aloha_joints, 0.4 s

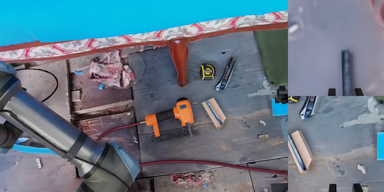R joints -82 -97 -151 -11 110 -347, 347 -303 226, 16 35 -93, -5 -93 -36, 20. L joints -36 -146 -109 9 94 -13, 484 769 58, 21 39 -90, 92 -40 4, 23. Camera -1 -11 1228, 37 16 -92, -2 -98 -18
[-0.631, -2.544, -1.900, 0.160, 1.636, -0.223, 0.26, -1.439, -1.689, -2.641, -0.191, 1.916, -6.049, 0.23]

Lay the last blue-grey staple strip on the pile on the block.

[-0.638, -2.552, -1.876, 0.130, 1.639, -0.234, 0.27, -1.439, -1.689, -2.641, -0.191, 1.916, -6.049, 0.23]
